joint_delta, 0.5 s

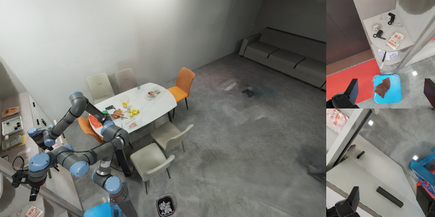R joints -74 -112 -100 -55 90 137, 618 -264 85, 5 1 -100, -85 53 -4, 80. L joints -46 -56 -94 -97 71 40, 362 343 522, 50 1 -87, -2 -100 -2, 88. Camera -242 836 1470, -21 -68 -70, -96 29 0

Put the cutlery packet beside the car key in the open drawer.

R660550441520479871506
